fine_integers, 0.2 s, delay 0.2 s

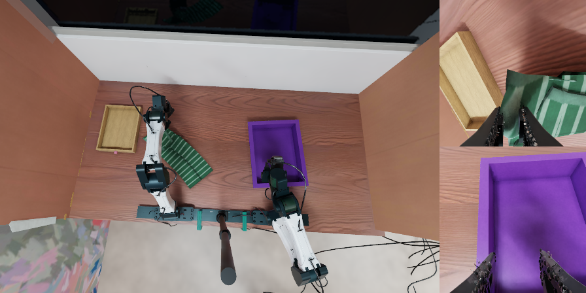R 252 -211 198, 75 2 -66, 3 -100 0, 37. L 453 363 164, 24 39 -89, -44 -78 -46, 11. Camera 73 19 1164, 26 1 -97, 4 -100 0
25166,-21072,19814,-28509,-410,-12980,3737,45261,36299,16385,-25925,6831,-1871,1132

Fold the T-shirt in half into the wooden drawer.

25157,-21084,19807,-28522,-402,-12971,3780,41078,41639,22499,-25841,4446,-2463,0
